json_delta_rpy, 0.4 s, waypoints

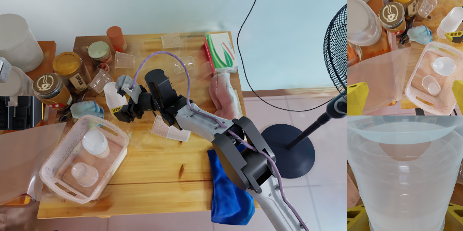R 436 202 55, 13 93 -33, 98 -18 -11, 61. L 281 358 307, 47 1 -89, -1 -100 -1, 94. Camera 45 10 795, 43 1 -90, 3 -100 0

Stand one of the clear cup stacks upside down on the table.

{"right": {"position": {"x": 12.4, "y": 10.5, "z": -1.7}, "rotation": {"roll": 3.3, "pitch": -5.4, "yaw": -0.6}, "grip": 0.60}, "left": {"position": {"x": -0.1, "y": 0.0, "z": 0.0}}}
